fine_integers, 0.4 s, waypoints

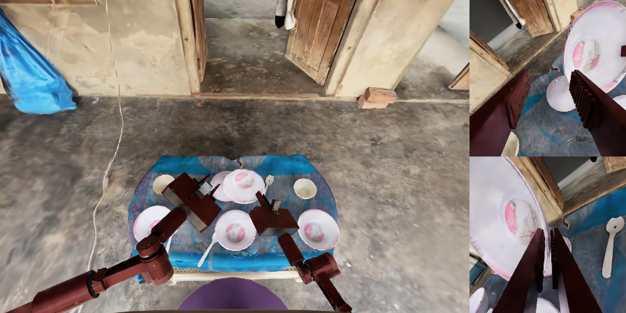R 500 -102 149, 92 35 -16, 20 -79 -58, 5. L 495 72 252, 81 -40 -42, -57 -71 -42, 38. Base. Camera 105 -1 904, 61 -1 -79, 0 -100 1
50017,-10177,14854,-19995,2668,-15134,492,49469,7163,25189,-23483,12007,-16854,3809,0,0,0

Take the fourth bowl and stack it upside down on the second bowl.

52721,-7985,15434,-18390,240,-17065,0,49469,7163,25189,-23475,11997,-16868,3821,-5,3,-4
